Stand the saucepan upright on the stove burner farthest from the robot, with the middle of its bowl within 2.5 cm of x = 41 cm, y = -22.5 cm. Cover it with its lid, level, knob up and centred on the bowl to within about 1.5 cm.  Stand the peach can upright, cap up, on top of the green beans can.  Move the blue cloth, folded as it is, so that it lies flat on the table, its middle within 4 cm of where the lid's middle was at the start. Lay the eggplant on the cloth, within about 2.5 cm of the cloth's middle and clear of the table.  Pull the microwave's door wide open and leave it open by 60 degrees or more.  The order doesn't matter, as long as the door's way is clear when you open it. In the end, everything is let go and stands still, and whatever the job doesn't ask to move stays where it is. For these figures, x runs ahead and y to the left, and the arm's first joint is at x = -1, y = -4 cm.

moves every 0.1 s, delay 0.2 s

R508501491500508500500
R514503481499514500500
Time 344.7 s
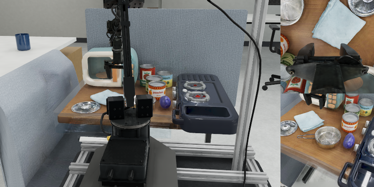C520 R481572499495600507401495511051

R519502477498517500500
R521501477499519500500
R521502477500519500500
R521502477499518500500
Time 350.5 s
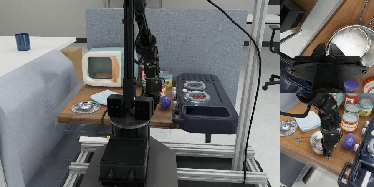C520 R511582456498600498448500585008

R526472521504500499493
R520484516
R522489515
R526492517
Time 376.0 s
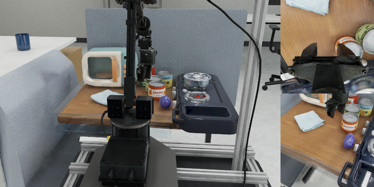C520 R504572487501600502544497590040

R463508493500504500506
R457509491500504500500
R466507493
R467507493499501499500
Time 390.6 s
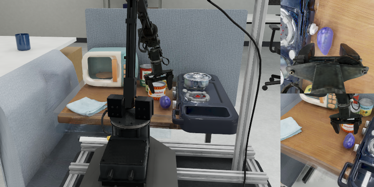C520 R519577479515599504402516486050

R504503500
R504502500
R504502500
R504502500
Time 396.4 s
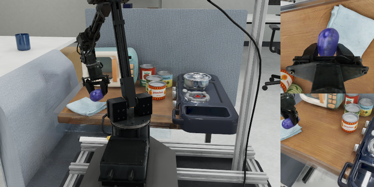C520 R464580475515599498405515529036

R484509499499503499490
R486508498499502499490
R491506499
R496508499
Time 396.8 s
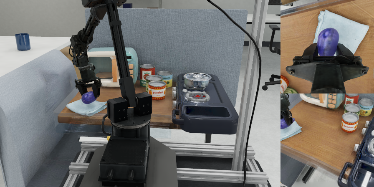C520 R459582475515599497407516534036

R498510500
R499511500
R499511500
R499511501
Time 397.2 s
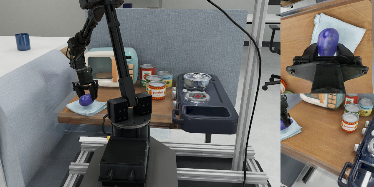C520 R458584474516599495408517534036

R499510501
R499508501500500500514
R499507501500500500513
R500506501500500500512
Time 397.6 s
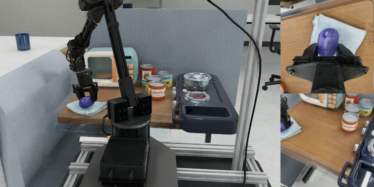C520 R458586474516598495408517534036

R500504501
R500504501
R500503501
R500503501
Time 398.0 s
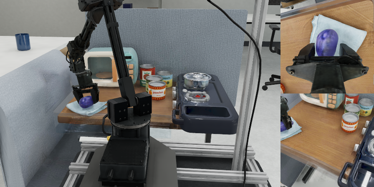C520 R458586474517598494408518534048

R500503501
R500503501
R500503501
R500503501
R500502500
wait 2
R500482500
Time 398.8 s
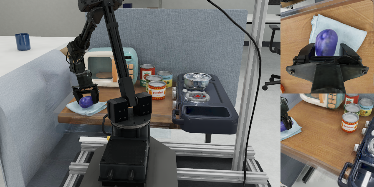C520 R458587474517598495408517534048

R501464500
R506461504501504501500
R511466508503508503500
R523480509503514502500
R533488512503519501500
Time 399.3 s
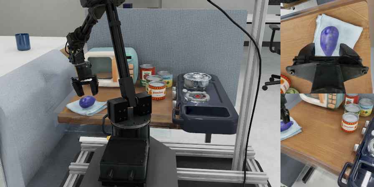C520 R458577474516599494409517537048

R538492512503522501500
R539494512502522502500
R539494511502522502500
R540495510502522501500
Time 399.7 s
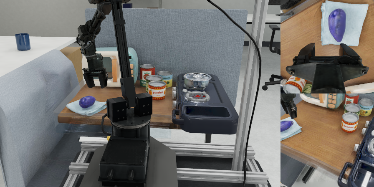C520 R469573479512599496420512559048

R540496510502522501500
R539496509502522502500
R538496510503522502500
R539495511504522501500
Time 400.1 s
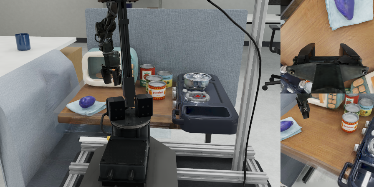C520 R483572482509599494439510579048

R538494511504522501500
R538495511503522502500
R538495511503522502495
R540495511503522501495
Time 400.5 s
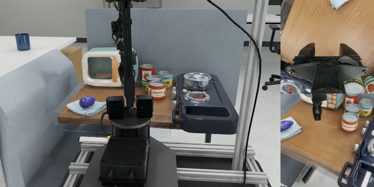C520 R495571484506600495463507593048

R539497510502521501500
R537498509502520502500
R526498505501514501500
R523499504501513501500
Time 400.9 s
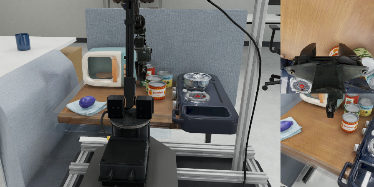C520 R508569488503600500488500599044

R522500504501512501500
R522500504501512501500
R518500502500510501500
R513503501500509501500
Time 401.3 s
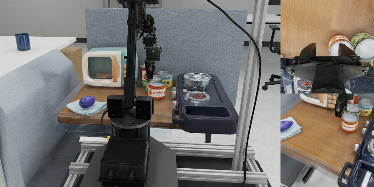C520 R515569490503600502503498600044

R509506500500508501500
R508507500500508501500
R508508499500508501500
R508508499500507500500
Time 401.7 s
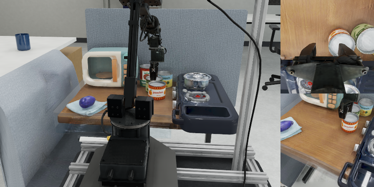C520 R517570490502600501513499599044

R507508499500507500500
R506506499500505501500
R506502499
R505501499
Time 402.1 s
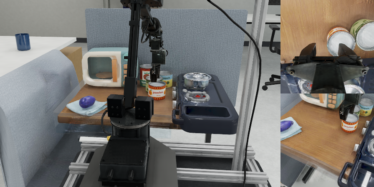C520 R518572491501600503520497598044

R504501499
R504501499
R504501499
R504501499
R504501498
R504501498
R503501499
R502500500
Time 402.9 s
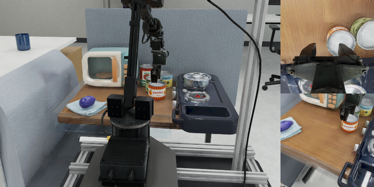C520 R519572491501600503521497598044

R502500499
R502500499
R502500500
R502500500
R502501499
R502501499
R502500499
R502500500
R503500500
R502511500
R502522499
R501524497
R501521496
R501511497499500500460
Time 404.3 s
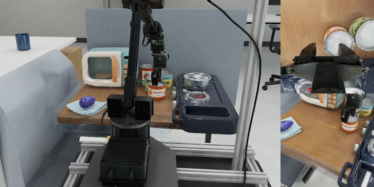C520 R519578492501600504522496598044

R501504497499500500460
R501502497499500500471
R501502497499500500491
R501502497498500500495
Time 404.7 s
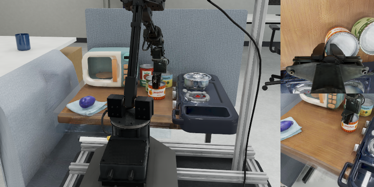C520 R519580492502600505522495597007

R501502497498500500495
R501502496499500500495
R500483494
R500463490
R500450486
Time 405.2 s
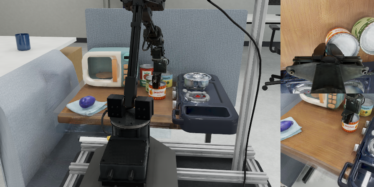C520 R519580492501600504522495597006

R501443486
R502463490
R503483496
R502495498
